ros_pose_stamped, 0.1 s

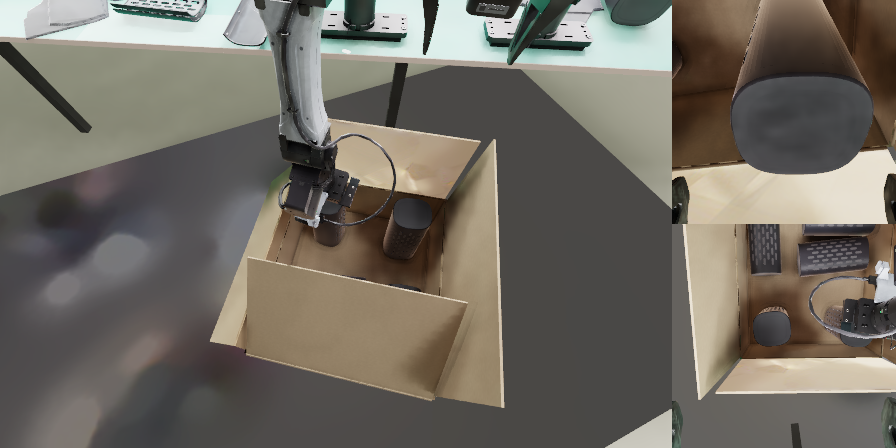R -297 33 158, -25 3 -97, 10 99 0, 98. L -264 222 -227, 29 -8 -95, 26 96 0, 98. Camera -664 152 378, 46 6 -88, 10 -99 -1
right_pose: {position: {x: -0.2968, y: 0.0333, z: 0.1584}, orientation: {x: -0.050, y: -0.991, z: -0.008, w: 0.127}}
right_gripper: {position: 0.0982}
left_pose: {position: {x: -0.2641, y: 0.2218, z: -0.2268}, orientation: {x: 0.132, y: 0.980, z: -0.022, w: 0.150}}
left_gripper: {position: 0.0982}

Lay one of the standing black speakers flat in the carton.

left_pose: {position: {x: -0.2598, y: 0.2222, z: -0.2273}, orientation: {x: 0.130, y: 0.979, z: -0.022, w: 0.154}}
